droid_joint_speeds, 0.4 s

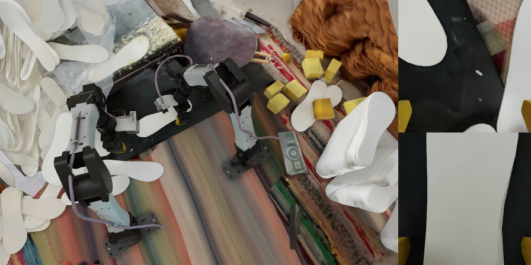R joints 9 114 66 -37 -31 -80, 334 -107 14, -2 53 -85, 100 1 -1, 94. L joints -18 113 90 -74 15 101, 314 103 102, -19 -20 -96, -88 47 7, 94. Camera -113 43 1023, 29 -19 -94, -54 -84 0

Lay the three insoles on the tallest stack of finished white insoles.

[0.00, -0.01, -0.02, 0.02, 0.00, 0.00, 0.00, 0.08, -0.18, -0.22, 0.04, 0.00, -0.05, 0.00]
